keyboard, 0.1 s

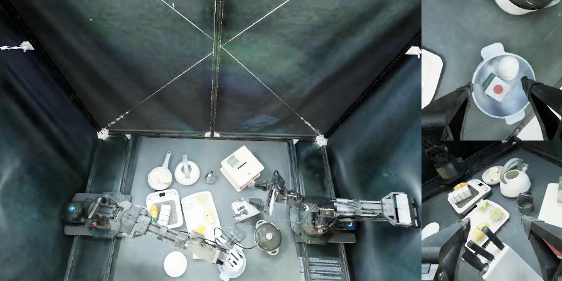R 170 1016 263, -91 30 29, 38 33 87, 61. L 104 1133 48, 38 92 9, 69 -22 -69, 61. Camera 1241, 2 90 44, 100 -2 0

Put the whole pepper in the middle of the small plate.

L> a7 f1 w5 j1
